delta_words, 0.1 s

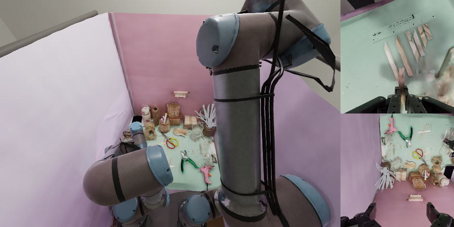R 213 267 493, 3 89 46, -100 1 5, 88. L -197 933 501, 0 100 0, -89 0 46, 9. Camera 987, 1 71 70, 100 -1 0

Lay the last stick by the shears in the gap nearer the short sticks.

R open 1 L left 51 down 13 near 59 ccw 21 close 9
